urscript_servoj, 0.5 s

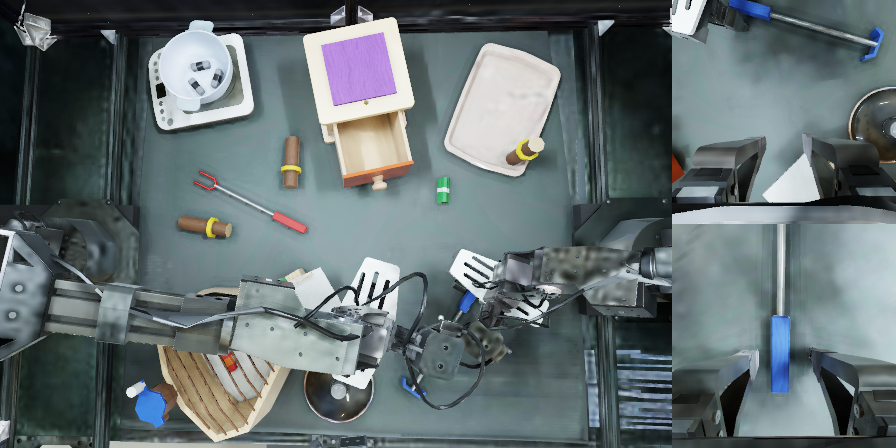R joints 3 -2 54 24 30 -73, -57 -205 12, -22 15 -96, 55 84 1, 42. L joints -9 23 -11 3 64 5, -71 -26 125, 1 -21 -98, -96 27 -6, 33. Camera -1 5 702, 9 3 -100, 0 -100 -3
servoj([0.0546, -0.0401, 0.9365, 0.4181, 0.5174, -1.2783]) # right
rq_move(87) # right
servoj([-0.1637, 0.4086, -0.1839, 0.0544, 1.1190, 0.0840]) # left
rq_move(126) # left

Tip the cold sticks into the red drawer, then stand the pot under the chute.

servoj([0.0542, -0.0354, 0.9399, 0.4164, 0.5159, -1.2815]) # right
rq_move(90) # right
servoj([-0.0170, 0.3099, -0.0652, 0.0658, 1.0219, 0.1099]) # left
rq_move(130) # left
